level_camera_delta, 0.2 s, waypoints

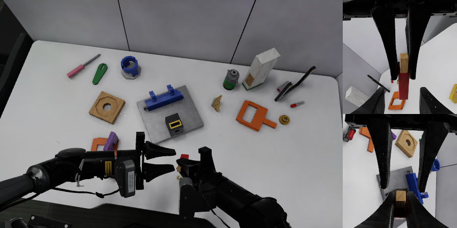R 26 610 121, -59 61 54, 0 -66 75, 11. L -4 622 137, 98 17 8, -6 67 -74, 35. Camera 870, 0 92 38, 100 0 0

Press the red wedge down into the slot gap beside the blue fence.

R523490487511510507489 L517498494509509504499
